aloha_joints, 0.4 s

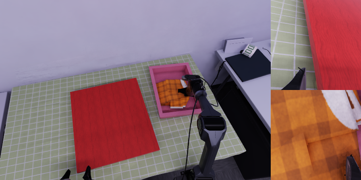R joints -15 119 -92 -8 50 11, 457 -445 61, 24 -20 -95, -37 -92 10, 14. L joints -8 0 0 -9 26 -9, 167 256 118, 89 -23 -40, -11 -95 29, 100. Camera 10 16 1015, 50 -13 -86, -24 -97 0
[-0.148, -0.004, 0.004, -0.164, 0.452, -0.155, 1.00, -0.266, 2.079, -1.608, -0.143, 0.881, 0.192, 0.14]

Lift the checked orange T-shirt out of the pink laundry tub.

[-0.148, -0.004, 0.004, -0.164, 0.452, -0.155, 1.00, -0.261, 2.080, -1.605, -0.155, 0.872, 0.212, 0.00]
